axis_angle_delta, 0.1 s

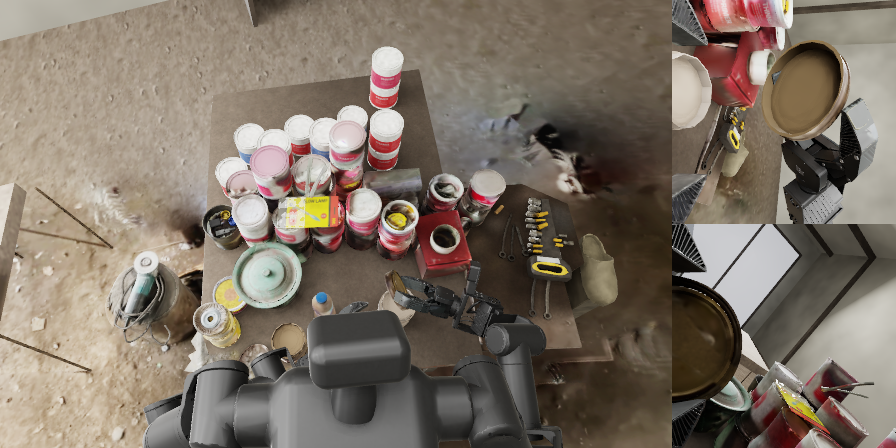R 319 -115 298, 35 94 -1, 60 -23 -77, 105. L 254 -98 212, 53 -84 -12, -84 -54 4, 107. Camera -44 13 1443, 43 1 -90, -2 -100 -2

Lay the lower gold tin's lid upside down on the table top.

right position: 0.1 0.2 0.6; rotation: 0.93 0.36 -0.09 5.9; gripper: 8.5
left position: 0.4 1.0 2.5; rotation: -0.68 -0.46 -0.57 3.8; gripper: 10.8
